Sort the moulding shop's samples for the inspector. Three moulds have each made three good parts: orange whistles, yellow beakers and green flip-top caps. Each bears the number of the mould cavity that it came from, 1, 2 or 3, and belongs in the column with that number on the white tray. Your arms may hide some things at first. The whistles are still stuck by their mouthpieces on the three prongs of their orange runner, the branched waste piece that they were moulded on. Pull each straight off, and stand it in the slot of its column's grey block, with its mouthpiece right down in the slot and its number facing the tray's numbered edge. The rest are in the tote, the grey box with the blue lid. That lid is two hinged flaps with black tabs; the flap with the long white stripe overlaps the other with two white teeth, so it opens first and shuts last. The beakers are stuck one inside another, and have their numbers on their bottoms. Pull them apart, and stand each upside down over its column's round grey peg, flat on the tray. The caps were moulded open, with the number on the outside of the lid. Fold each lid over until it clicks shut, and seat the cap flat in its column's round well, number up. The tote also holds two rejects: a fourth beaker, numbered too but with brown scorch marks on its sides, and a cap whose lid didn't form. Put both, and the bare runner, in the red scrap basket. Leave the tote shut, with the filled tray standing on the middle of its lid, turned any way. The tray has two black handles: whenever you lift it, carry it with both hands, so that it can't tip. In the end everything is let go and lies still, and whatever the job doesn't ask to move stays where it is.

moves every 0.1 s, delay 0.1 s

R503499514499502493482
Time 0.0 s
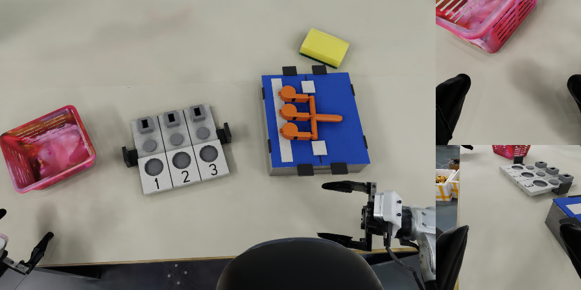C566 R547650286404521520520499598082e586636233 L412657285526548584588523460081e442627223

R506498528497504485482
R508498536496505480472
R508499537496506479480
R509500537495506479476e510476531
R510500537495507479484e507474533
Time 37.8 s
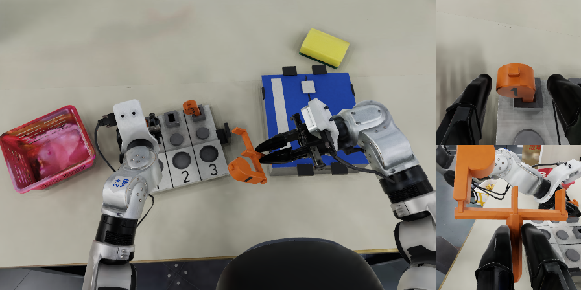C566 R518626302405519476477507597014e576622270 L458656336478550584596498527046e461637255

L510474476503508497500
L514477477506514495500
L518478477509517493500
L520478478510520492500
L522477478511521491500
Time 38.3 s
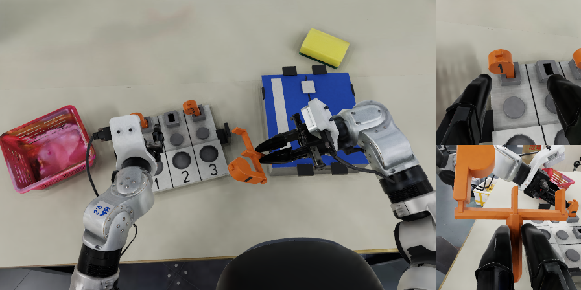C566 R518626302405519476477507597014e576622270 L463648326495545589599492510046e456639247

L521476479511521491494
L521477478511520491494
L520476478511520491495
L519477477511520491500
L518476478511520492500
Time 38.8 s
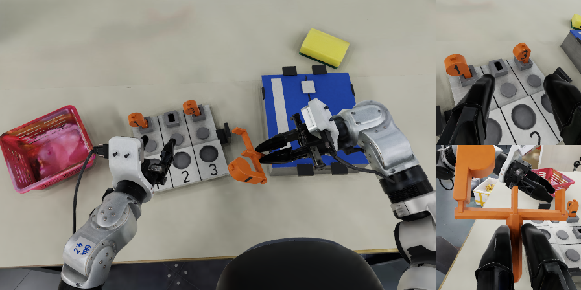C566 R518626302405519476477507597014e576622270 L473640318529530591595480477040e450638235

L517477478511519492500
L516478477511519492500
L516479476510519492500
L516479476510519493500
L516479476510519493500
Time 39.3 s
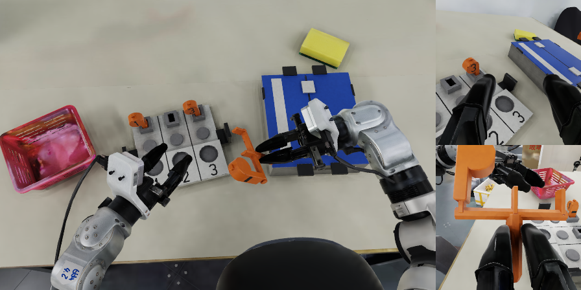C566 R518626302405519476477507597014e576622270 L483631309558510581580475445039e448636228

L516480476510520493500
L516481476510520493500
L515483476509519493500
L515484476509519493500
L515486478507518493500
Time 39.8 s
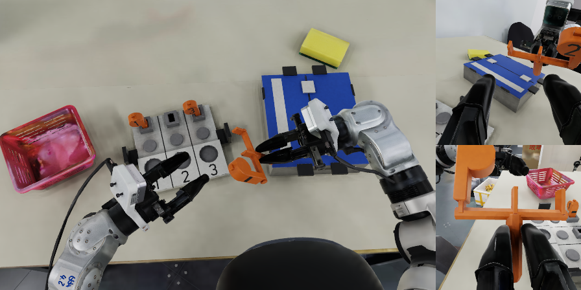C566 R518626302405519476477507597014e576622270 L493622299581491559556480420039e448636226

L513488482506515494500
L511491486504512495500
L506495492502507496500
L506497497500504497500
L507498499
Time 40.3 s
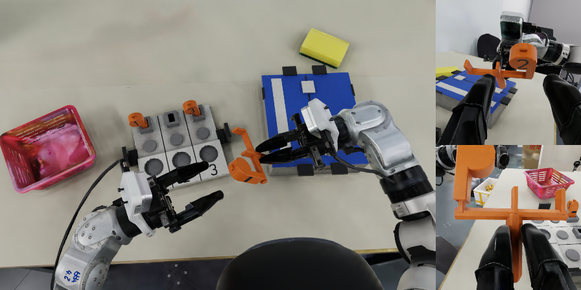C566 R518626302405519476477507597014e576622270 L499616293589481541538485409039e449637228

L507498500499502498500
L507499500
L507499500499502499500
L507499501
L507499500500501499500
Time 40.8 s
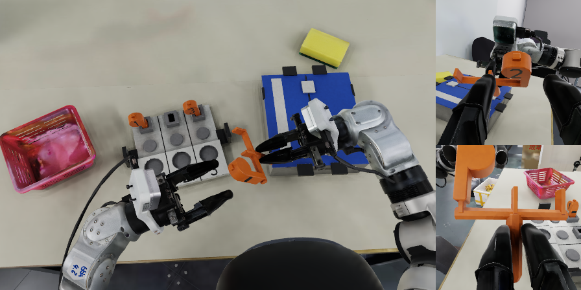C566 R518626302405519476477507597014e576622270 L503615293590479537535486407039e450638231

L505500500
L502501500
hold
hold
hold
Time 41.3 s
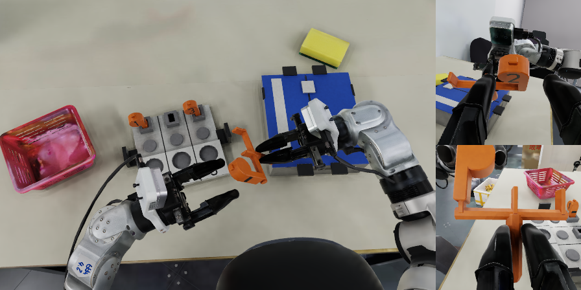C566 R518626302405519476477507597014e576622270 L505614294591478536534487407039e451639233

L501501502500503497500
L504502504501505494500
L506503506502506493500
L507504506502505494500
L510501505501503497500
L513499504
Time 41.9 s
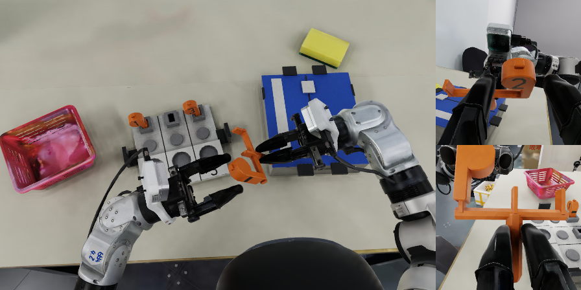C566 R518626302405519476477507597014e576622270 L507614296590470530527487405039e454641236

L512498503
L511499502
L507500501
L504500500
L502500500500500500461
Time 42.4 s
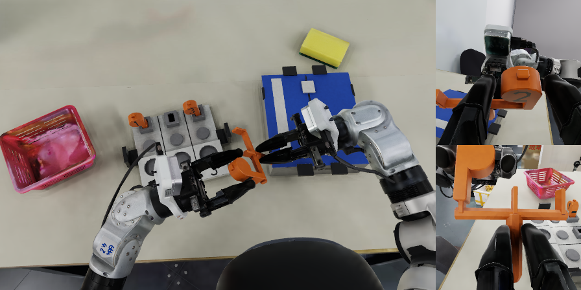C566 R518626302405519476477507597014e576622270 L511614297591469529526487404039e456642239

L501500500500500500461
L501500500500501500472
L501500500500501500472
L501500500500500500472
hold
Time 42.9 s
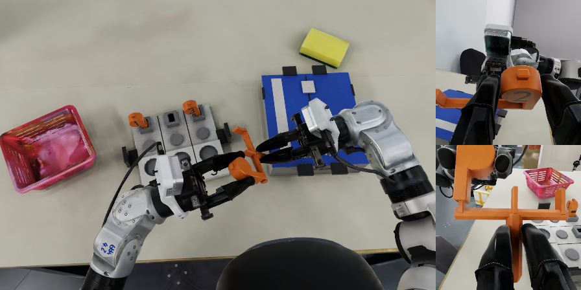C566 R518626302405519476477507597014e576621270 L512614297591469529526487404030e456641239

hold
L496496499
L492492498
L488488498
L486485499
R502502501 L482482499
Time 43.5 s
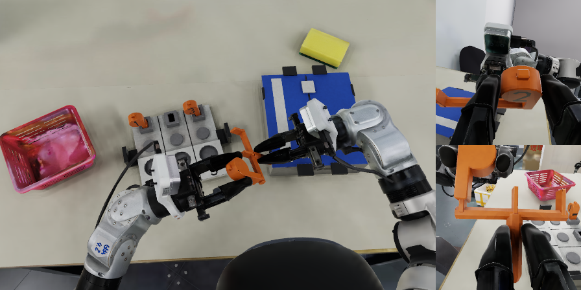C566 R517626302405519476476506597014e576622271 L510612297591471529526486404030e454640239

R502502500 L481482498
R501502500 L478485498499499500490
L476486499499498500490
L478496508496492502490
L481505516493487504490
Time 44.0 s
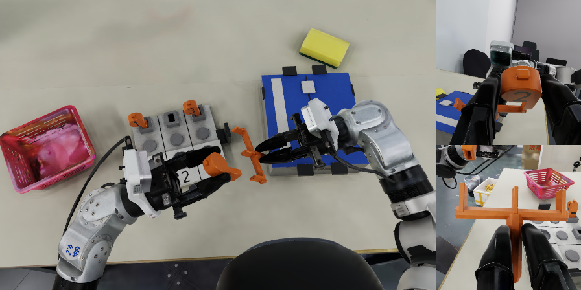C566 R518626302405519476477507597014e576621270 L501606296590471532529486405030e449636237

L484513523491483507490
L485516525491481508490
L486518525490481508490
L486519525490480508490
L485519526490480509490
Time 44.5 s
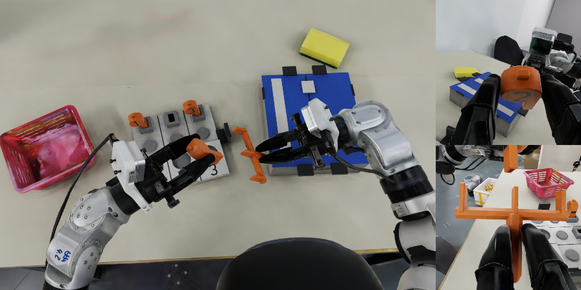C566 R518626302405519476477507597014e576622270 L495613305582485556552477418030e447635236

L485520525490481509490
L486520525490481508490
L487520525490481508490
L487519525490481508490
L486520524489481508490
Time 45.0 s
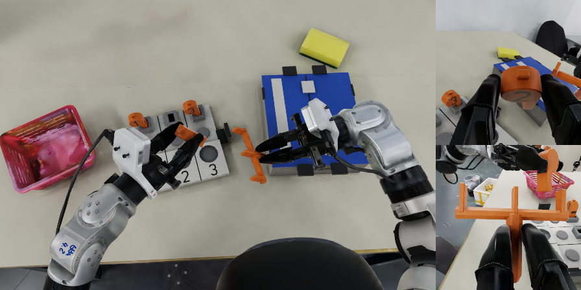C566 R518626302405519476477507597014e576622270 L488622316560507580578475443030e448634239

L485522524489481508490
L485523524489481508490
L485523525489481508490
L484523524488480509490
L484523524488480509490
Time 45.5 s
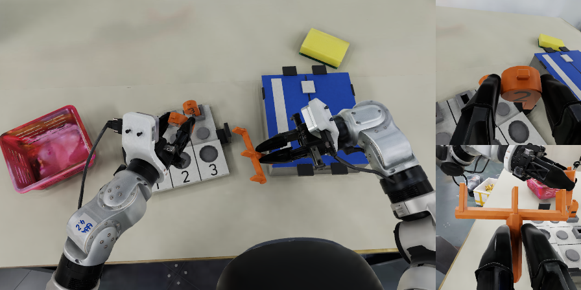C566 R518626302405519476477507597014e576622270 L483629325537524590592477468030e450634246

L484524523488480509490
L483524523489481509490
L483523523489480509490
L482522524489480509490
L482521524489480509490
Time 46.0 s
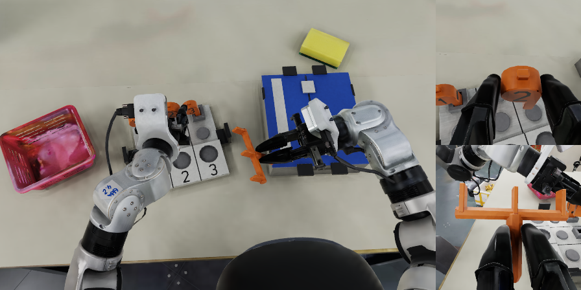C566 R518626302405519476477507597014e576622270 L478638334508542591599485498030e457634257

L485515515493486507490
L487515512494489506490
L488512512495490506490
L490511513496489505490
L491506509498492504490
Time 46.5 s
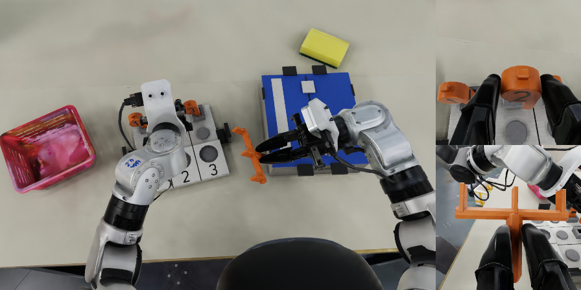C566 R518626302405519476477507597014e576622270 L474645340488552584598495518030e464632264

L494506505499495502490
L495504504
L497504504
L497505504
L498506503501498501490
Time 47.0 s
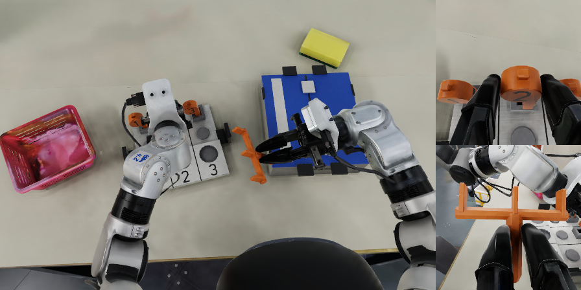C566 R518626302405519476477507597014e576622270 L472649341482554582597497524030e466632265

L498506502
L498505502
L497502502
L498499502
L499498502
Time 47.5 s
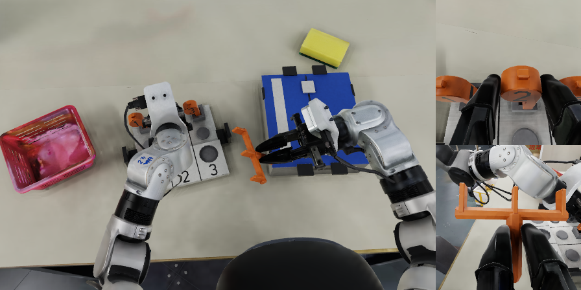C566 R518626302405519476477507597014e576622270 L472652341480554582597498525030e467633264

L499498502
L499498502
L499497502
L499497501
L499497501
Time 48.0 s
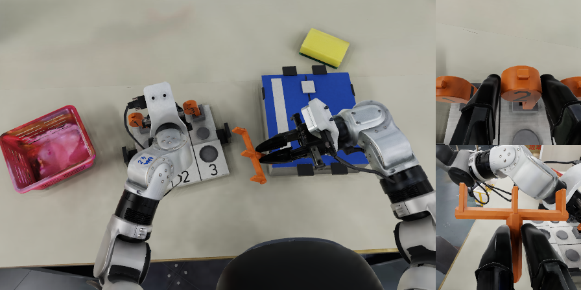C566 R518626302405519476477507597014e576622270 L471652341480554582597498525030e467633264

L500498501
L500498501
L500498501
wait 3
L499501500503499501490
L499503499506497502490
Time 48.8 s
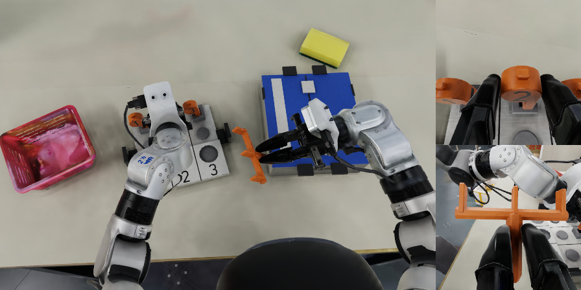C566 R518626302405519476477507597014e576622270 L471652342479553582597498526030e467633264

L500503499505498502490
L501502499
L500503499
L500506499
L500509499
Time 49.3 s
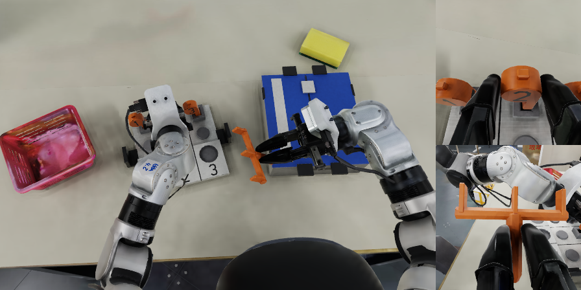C566 R518626302405519476477507597014e576622270 L471652342477548584596498527030e467635263

L500511499
L500512499
L500512499
L499513499
L499514498
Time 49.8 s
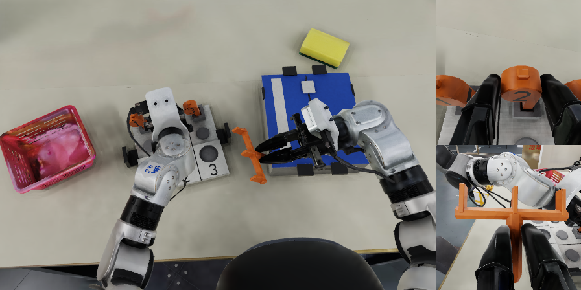C566 R518626302405519476477507597014e576622270 L471655342477548585596498527030e468635263

L500511498
L500507498
L500505498
L500504498
L500505498
L500505498
L500503498
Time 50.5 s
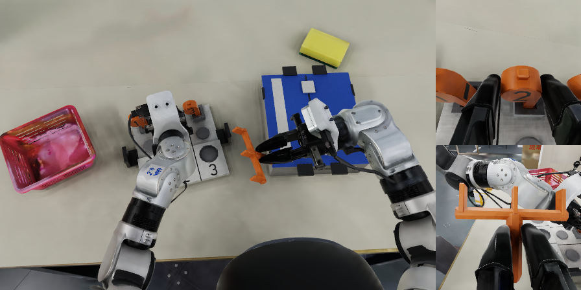C566 R518626302405519476477507597014e576622270 L471657342477548584596499527030e468636262

L500502499
L500502499
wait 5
L500501500500500500518
L500500500500500500518
L500500500500500500514
hold
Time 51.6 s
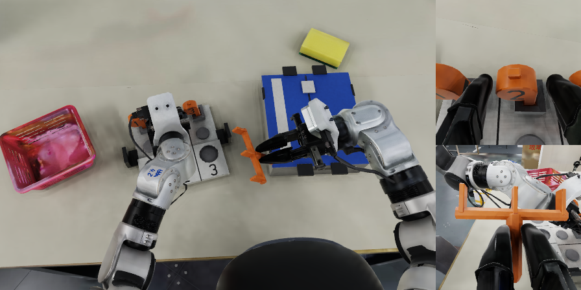C566 R518626302405519476477507597014e576622270 L471658341477549584596499527045e468636262

hold
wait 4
L502489492
L504480483
L506477477499505500500
L506479477498509501500
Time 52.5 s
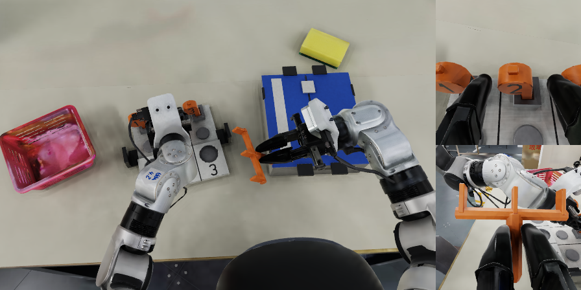C566 R518626302405519476477507597014e576621270 L472654338477548584596499527046e466636260

L505484477497515502492
L506487476496519502492
Re504493500 L506489476495522503490
Re505493500 L508490476495524503494
R499498500 L507491475495524503491
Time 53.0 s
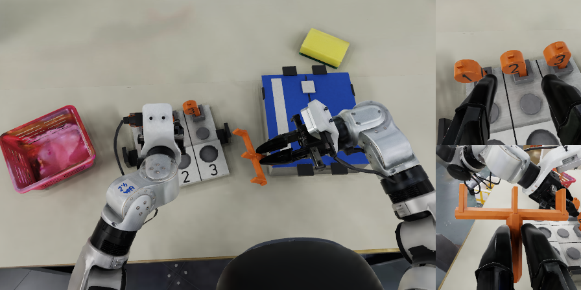C566 R518627302405520476477507597014e577621270 L473646330495551586600505503035e457634256

R498497500 L506492475494523502494
R500497501 L506491475494523502494
R500498501 L505491475494523502500
L504491475495523503500
L504491475495522503500
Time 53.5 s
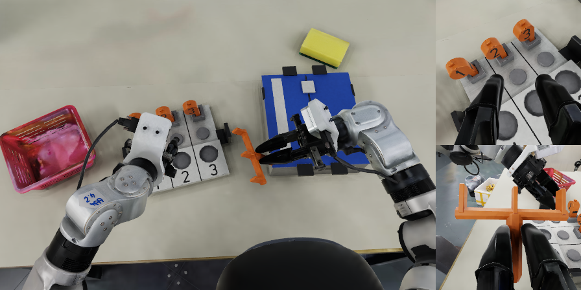C566 R518626302405519476477507597014e577620271 L476642320522558579594510467025e446625251

R489508501505499495490e498494504 L503491476495522503500
R477516501510497490490e492494509 L502490476495522503500
R470523500513495487490 L501489477496521503500
R468527500514495486490 L501488478496521502500
R469528501515496485490 L501488479497521502500
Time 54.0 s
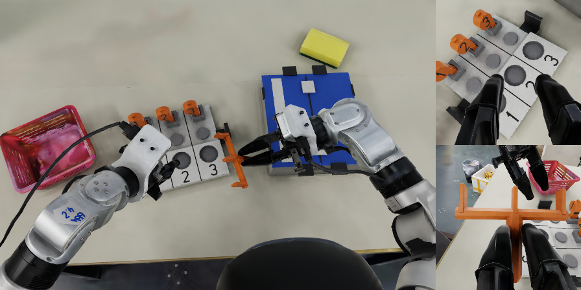C566 R510631302408531475473498596014e574618273 L479638310544566561575511435025e439614246

R472525501514496486490 L500488481497519502500
R482519501510497489490 L500490488499514502500
R485516501508498491490 L500491491499511501500
R487514502508498492490 L498493492499509501500
R486513502507498493490 L497494492498508502500
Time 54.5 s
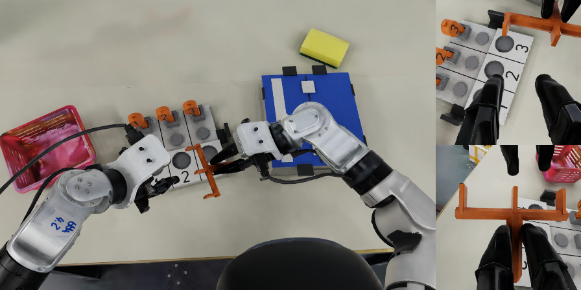C566 R499639301415548477467487593014e567618277 L481634303556570545555510417025e437607242

R489512503506499493490 L497495495499506501500
R492510502505499494490 L497495497499504501500
R495507502504500496490 L496497499
R498505502502500497490 L498500500499502501500
R499503501 L500502501499503500500
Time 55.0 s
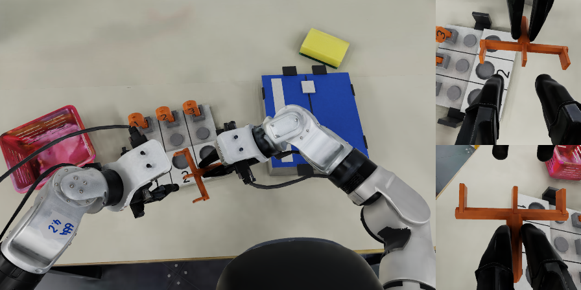C566 R495642301419555478464482591014e564617278 L482633300559572538546509412025e437604241

R500502501 L501504501499503500500
L502505501499503501500
L501503501
L499502502
L497501501
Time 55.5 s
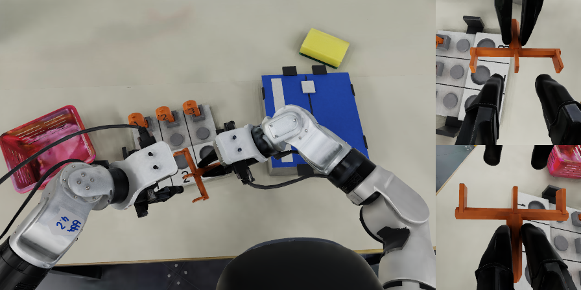C566 R495643302420556479464482591014e563617279 L485634300560572533540509409025e437605243

L496500502
L496499502
L496499503
L497499503
L497499502
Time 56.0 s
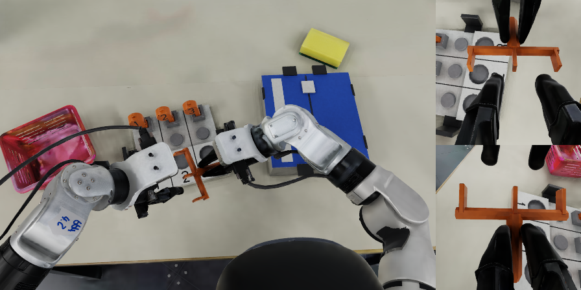C566 R495643302420556479464482591014e563617279 L484635300560573533540508409025e437605243

L498499501
hold
hold
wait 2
L503504501503500500500
L507508502505500501500
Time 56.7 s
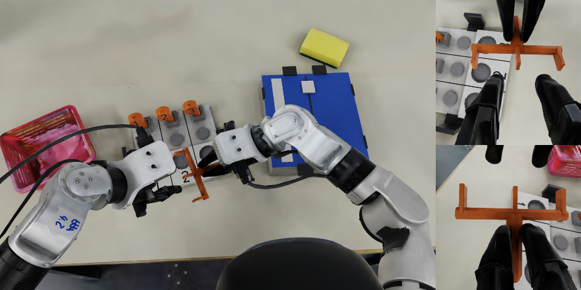C566 R495643302420556479464482591014e563617279 L484635300560573534541508409025e437605243

L509509504505501501500
L509508504503501501500
L507509503
L506509502
L504507501
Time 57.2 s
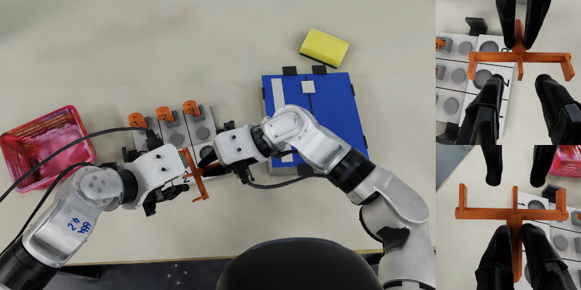C566 R495643302420556479464482591014e563617279 L487637302560571537541513410025e438608244

L504506501
L505506502
L506507502
L504506501
L502504500
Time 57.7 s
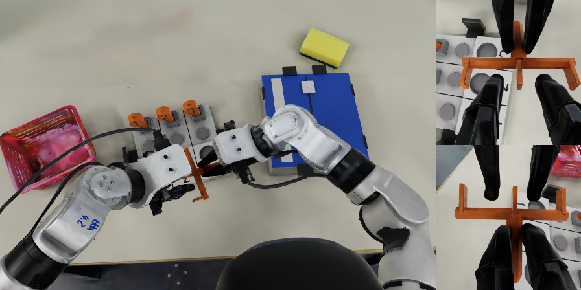C566 R495643302420556479464482591014e563617279 L489640303560571537541513409025e439610246

L501501500500500500475
L501501500500500500475
L501501500500501500489
hold
hold
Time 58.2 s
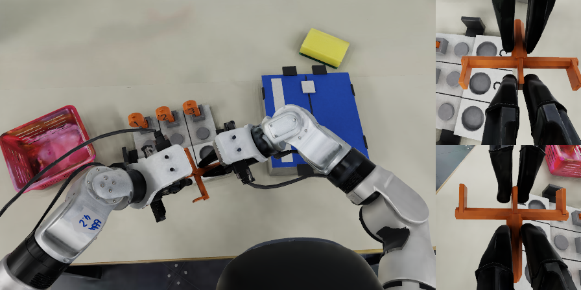C566 R495643302420556479463482591014e563617279 L489640303559572537541513410004e439611246

hold
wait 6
R499500499500500501518
R499500500500500501518
R500500500500500500513
hold
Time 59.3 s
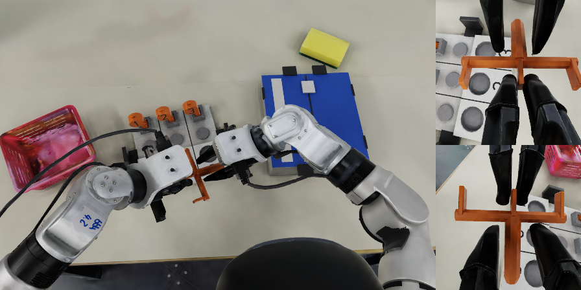C566 R495643302420556479463481591029e563617279 L489641303559572536540513409004e439611247

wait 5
R510495502
R519489504
R519488503500504503500 L486498504499494500498
R513490501499507506500 L471498508498487500498
R509494499499508506500 L466497510498486499498
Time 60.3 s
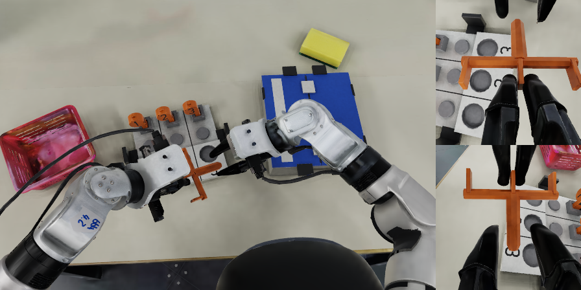C566 R501641304420557482467481592030e568616277 L486641303557573538544512411004e438610246

R508497500498510507490 L466495511499485499498
R508498500498513508490 L464494512499485499498
R507498500498513507495 L466494510498486499498
R507498500498513507493 L465494511498485499498
R508500499498514508494 L463495511498484499498
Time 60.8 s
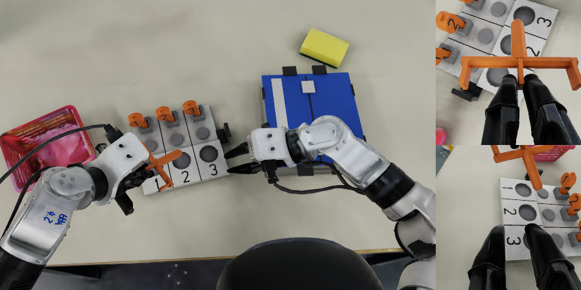C566 R506641304413549498488482598018e577619271 L468640307547574548565508424004e437606240

R508501499498513508500 L464496510498485500498
R508500498499513508494 L462497510497485500498
R509500498499514508494 L461497510497484500498
R510501497499513507500 L462497509497485500498
R509501496499513507500 L461499508497485501498
